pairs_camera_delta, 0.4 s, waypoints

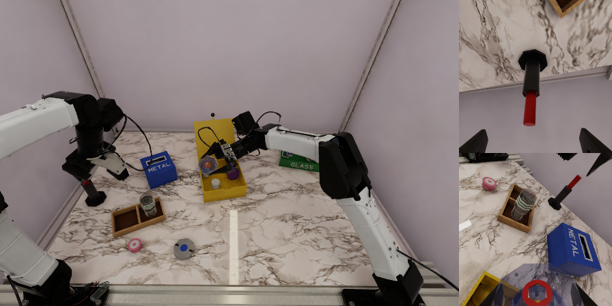R -73 42 728, -89 46 3, -44 -87 22, 61. L -413 50 644, -42 60 68, -24 65 -72, 81. Camera 643, 2 -76 -65

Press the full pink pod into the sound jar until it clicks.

R: rotation rx=-0.1 ry=-0.1 rz=+0.0 grip=-41 | L: position x=+111 y=+126 z=-54 rotation rx=-7.2 ry=+13.5 rz=-11.3 grip=+1
